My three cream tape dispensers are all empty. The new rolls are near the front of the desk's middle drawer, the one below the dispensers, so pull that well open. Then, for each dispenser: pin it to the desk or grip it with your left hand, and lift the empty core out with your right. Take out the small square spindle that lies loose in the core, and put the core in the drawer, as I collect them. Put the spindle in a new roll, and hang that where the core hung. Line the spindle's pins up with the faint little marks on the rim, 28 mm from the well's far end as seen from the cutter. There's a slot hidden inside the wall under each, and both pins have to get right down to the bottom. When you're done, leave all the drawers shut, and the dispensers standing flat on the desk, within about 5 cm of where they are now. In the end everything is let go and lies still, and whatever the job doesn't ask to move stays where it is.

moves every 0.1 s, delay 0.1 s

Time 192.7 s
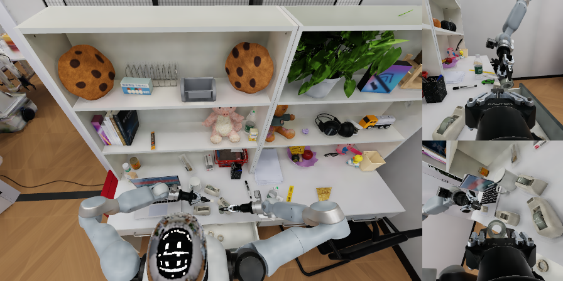C549 R519788365410541512543586529049e616684311 L504783373596526494494500400003e369722330

R495479525494510514490
R492488515496507510490
R490497506499503505490
R490499502499502503490
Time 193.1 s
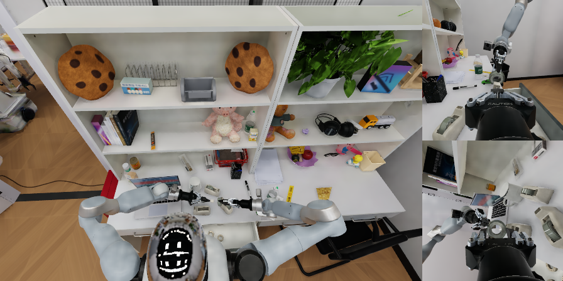C549 R516782373406528520531593518049e615687314 L504783373596526494494500400003e369722330

R490497502499502503490
R491498501499501503490
R491498501499501502490
R491498502500501502490e500505502
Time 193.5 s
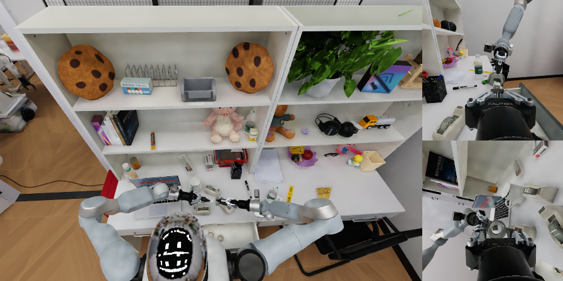C549 R513782373406525522528595516049e614688316 L504783373596526494494500400003e369722330

R492498502500501502490
R496499501
R498499500
R499498500
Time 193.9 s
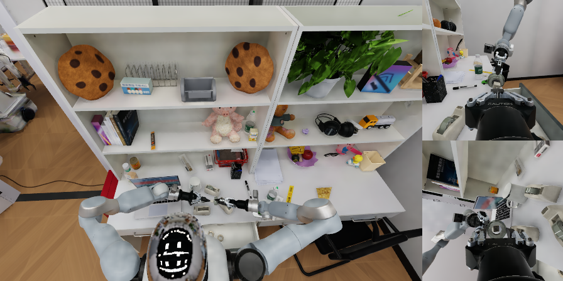C549 R511781374405523523527595515049e614689317 L504783373596526494494500400003e369722330

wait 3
R497499500501502501490
R494499500501503501490
R494501499
R495502500
